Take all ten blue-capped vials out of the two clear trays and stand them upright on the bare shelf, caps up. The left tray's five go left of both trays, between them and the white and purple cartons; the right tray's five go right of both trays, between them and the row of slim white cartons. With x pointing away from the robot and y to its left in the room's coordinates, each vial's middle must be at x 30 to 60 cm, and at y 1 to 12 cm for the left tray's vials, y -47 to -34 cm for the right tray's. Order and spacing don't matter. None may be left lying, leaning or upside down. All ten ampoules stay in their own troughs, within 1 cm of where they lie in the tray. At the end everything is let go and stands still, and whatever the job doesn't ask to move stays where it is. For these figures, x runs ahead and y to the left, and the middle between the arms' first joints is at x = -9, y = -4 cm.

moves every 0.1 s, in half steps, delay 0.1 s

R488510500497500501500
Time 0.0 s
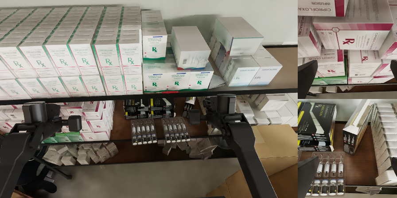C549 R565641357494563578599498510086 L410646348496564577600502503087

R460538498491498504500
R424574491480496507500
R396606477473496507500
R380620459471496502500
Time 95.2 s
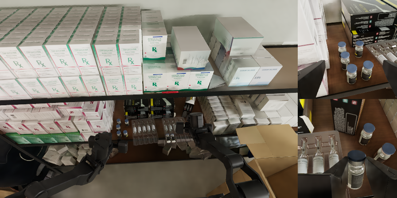C549 R563692371509564577600494493017 L455686352513537592599503485069

R509506512516502500490
R506506510514502499490
R506510513514502499490
R510512515516502500490
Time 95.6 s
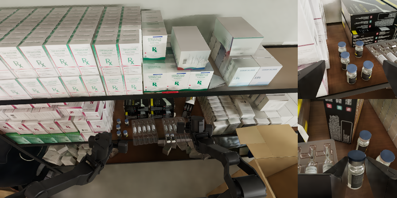C549 R565694374511554583599495490017 L455686352513537592599503485069

R508508514514502499490
R505506507509502500490
R503508506507500500490
R504508509509502500490
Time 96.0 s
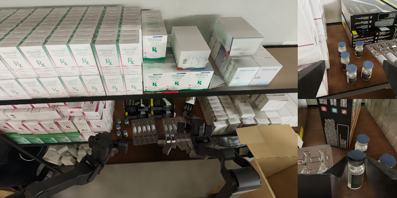C549 R566696376512548587599496489017 L455686352513537592599503485069

R504508509511502501490
R505506507509502500490
R503504506507500500490
R503506506507500500490
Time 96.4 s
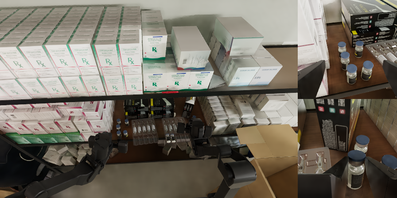C549 R567697377513543590599497488017 L455686352513537592599503485069

R503506506507500500490
R504506505507502500490
R503506506507502500490
R501506505507500500490
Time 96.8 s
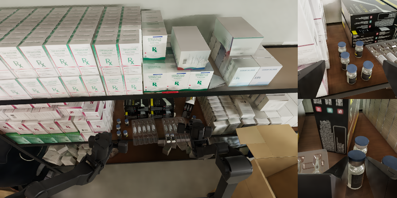C549 R568699378513538592599497487017 L455686352513537592599503485069

R503504506507500500490
R502506504
R502510501
R500510500
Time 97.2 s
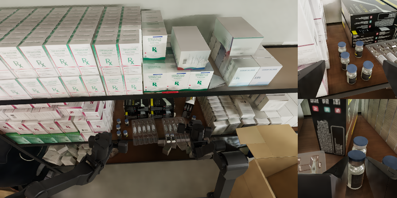C549 R568700379514535593599497486017 L455686352513537592599503485069

R498508499
R499508497
R499506497
R501506498
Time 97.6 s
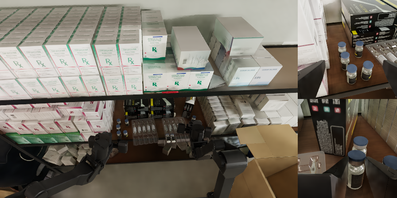C549 R569700379514534593599498486017 L455686352513537592599503485069

R499506497
R499504497
R501504498
R498504499
hold
R500502500497500501514
R503502499497500501514
R501502498500500500512
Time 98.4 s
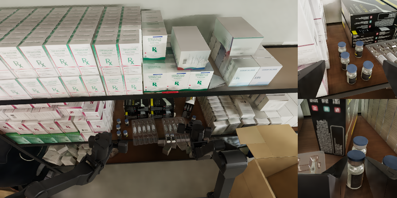C549 R569701379514535593599497486026 L455686352513537592599503485069

R499496502
hold
hold
hold
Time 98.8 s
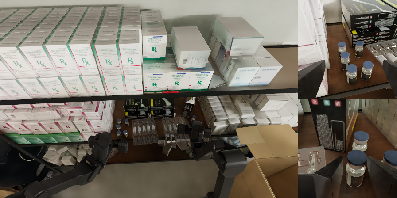C549 R568702379513536592599497487029 L455686352513537592599503485069

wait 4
R499486495
R498474487
R498470483
R498472483
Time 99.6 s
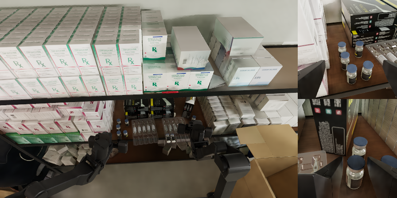C549 R568697377513535593599497487029 L455686352513537592599503485069

R493482489493500500500
R489496491484498500500
R483502490475498500494
R477504487469496501494
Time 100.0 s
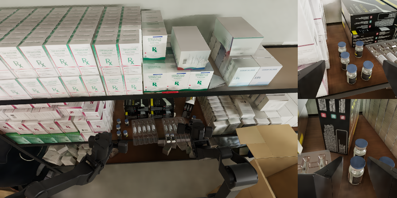C549 R566695375513544589599495488027 L455686352513537592599503485069

R474504485467496502500
R476504486468496500500
R476504486469496501500
R474504485469494501500
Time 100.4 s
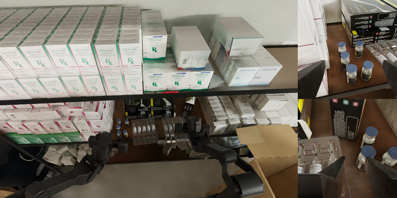C549 R561695373510562577599493492023 L455686352513537592599503485069

R474502485469494501500
R475502488469496501500
R473504487467496502500
R474504485465496501500
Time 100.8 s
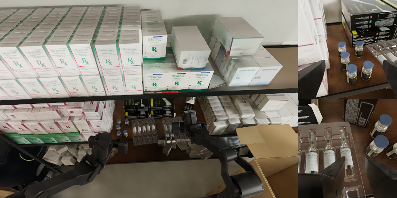C549 R556695370508578562600493496023 L455686352513537592599503485069

R472504484465496501500
R474502485468496500500
R474502485467496502500
R474504485465494501500
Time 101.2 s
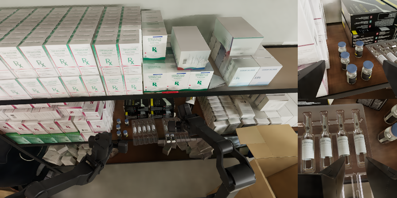C549 R551695368506589545600493501023 L455686352513537592599503485069

R474504485465494501500
R474504485468496500500
R483502490481498501500
R484502491483498502500
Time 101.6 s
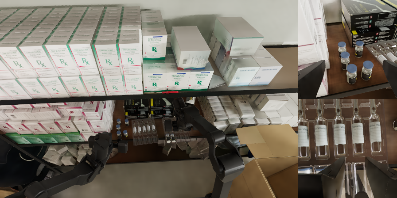C549 R546696365504597524600495505023 L455686352513537592599503485069

R484504491478496501500
R483502493479496500500
R484504491479498500500
R486502492481498501500
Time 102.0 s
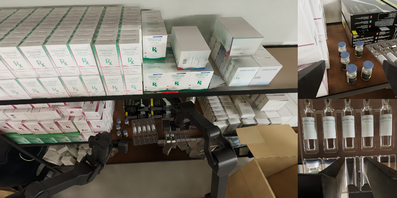C549 R543696364504599511600496508023 L455686352513537592599503485069

R486502492481498501500
R488504493484498500500
R490504494487498499500
R491504495488498500500
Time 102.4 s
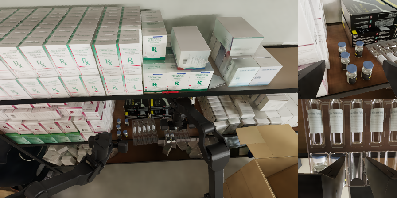C549 R541697363503600500600497509023 L455686352513537592599503485069

R491502495488498500500
R491504495488498500500
R491504495488498500500
R493502496490498501500
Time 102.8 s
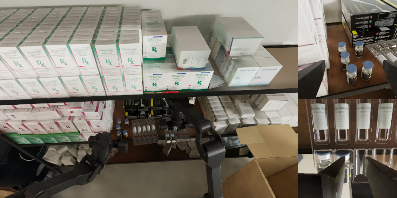C549 R539697363503600492599498510023 L455686352513537592599503485069

R495502497491498500500
R491506495490498501500
R491506495488500500500
R491504495488500500500
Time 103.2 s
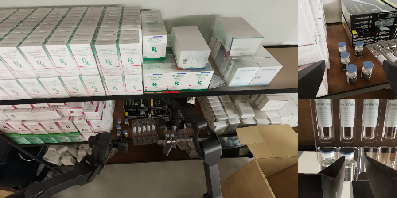C549 R537698362503599486599499511023 L455686352513537592599503485069

R491504495488498500500
R493504496490498501500
R493504496493498500500
R497502498
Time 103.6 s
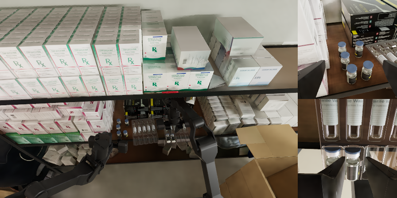C549 R536699361502598479599500512023 L455686352513537592599503485069

hold
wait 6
R501504498498500499500
R500506496496502500500
R498508496
